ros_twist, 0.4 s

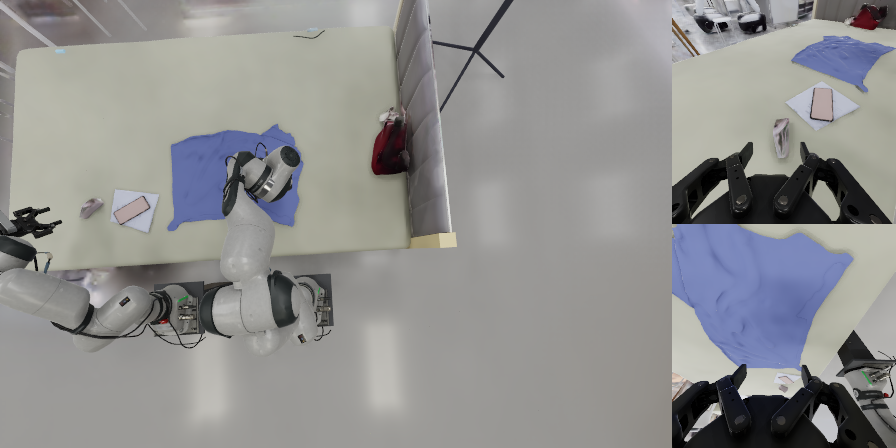R 479 -140 227, 1 57 -82, -100 0 -1, 89. L 411 772 127, 49 -52 -70, -74 -67 -2, 79. Camera 183 -469 1315, 10 0 -100, -6 -100 -1

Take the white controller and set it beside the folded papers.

right_twist: {linear: {x: 0.000, y: 0.000, z: 0.000}, angular: {x: 0.00, y: 0.00, z: 0.00}}
right_gripper: {position: 0.089}
left_twist: {linear: {x: 0.000, y: -0.001, z: 0.001}, angular: {x: 0.00, y: 0.00, z: 0.01}}
left_gripper: {position: 0.078}
